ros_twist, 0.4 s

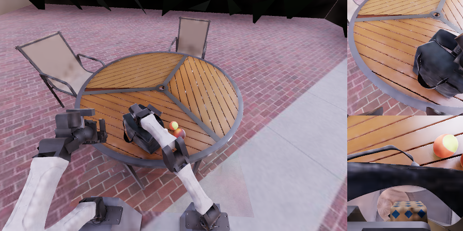R 453 101 131, 55 -11 -83, -50 -83 -23, 55. L 276 279 307, 76 7 -65, 10 -100 0, 74. Camera -56 -70 883, 65 0 -76, 5 -100 3

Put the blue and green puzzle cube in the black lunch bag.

right_twist: {linear: {x: 0.007, y: -0.013, z: -0.079}, angular: {x: -0.03, y: 0.05, z: -0.07}}
right_gripper: {position: 0.014}
left_twist: {linear: {x: 0.000, y: 0.000, z: 0.000}, angular: {x: 0.00, y: 0.00, z: 0.00}}
left_gripper: {position: 0.074}
